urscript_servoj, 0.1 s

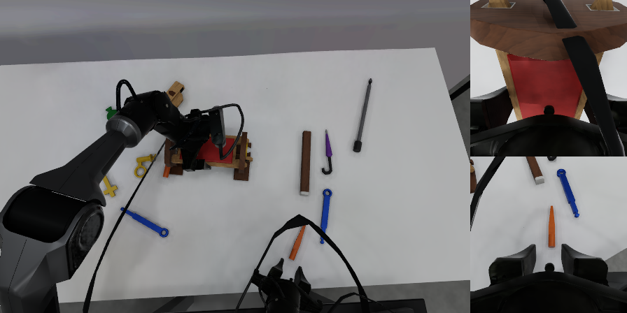R joints 78 117 -42 -48 47 -30, 148 -97 64, 56 -28 -78, -44 -90 0, 34. L joints -19 138 -101 -26 56 92, 427 80 69, -4 -37 -93, 99 -10 0, 80. Camera 177 18 774, 31 -1 -95, -3 -100 0
servoj([1.3592, 2.0436, -0.7317, -0.8311, 0.8167, -0.5230]) # right
rq_move(167) # right
servoj([-0.3312, 2.4155, -1.7630, -0.4494, 0.9711, 1.6075]) # left
rq_move(50) # left

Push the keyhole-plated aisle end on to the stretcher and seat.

servoj([1.3182, 1.9831, -0.7516, -0.7738, 0.8673, -0.5902]) # right
rq_move(255) # right
rq_move(78) # left
